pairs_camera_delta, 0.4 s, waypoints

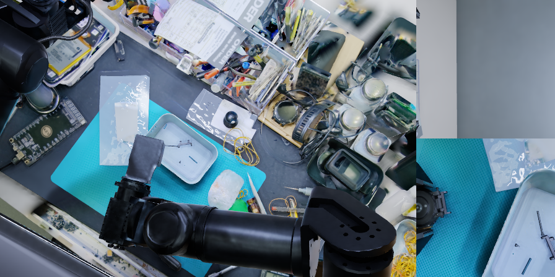R -124 143 984, 0 16 99, 97 24 -4, 51. L -111 -327 842, 59 -69 42, 79 60 -12, 107. Camera 1010, 0 -16 -99

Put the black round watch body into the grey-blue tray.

R: position x=+8 y=-23 z=-49 rotation rx=+0.1 ry=+0.0 rz=+0.3 grip=-13
